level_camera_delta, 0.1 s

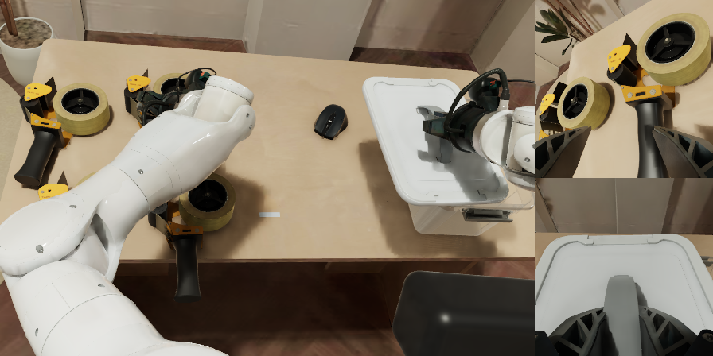R 412 583 581, -9 65 75, 99 -1 12, 24. L -94 719 634, -45 70 56, 85 52 4, 52. Camera 853, 14 81 57, 99 -17 0

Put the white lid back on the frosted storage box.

R521492508501501500476 L500500500500500500501
